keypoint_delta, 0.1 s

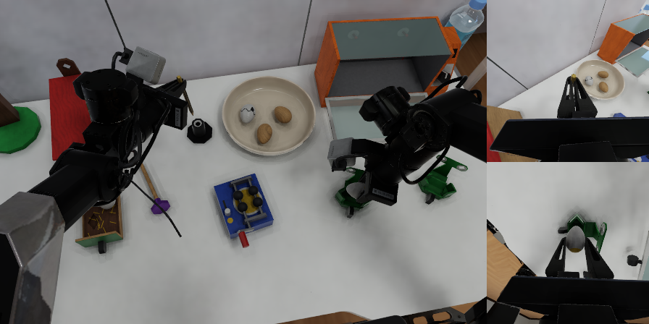R 227 614 250, -19 98 -3, 26 8 96, 33. L -113 489 401, 41 33 85, 90 0 -44, 6. Camera 673, 0 89 45, 100 0 0

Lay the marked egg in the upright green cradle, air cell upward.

R500499500501501508498500494 L507511504498495502510495497
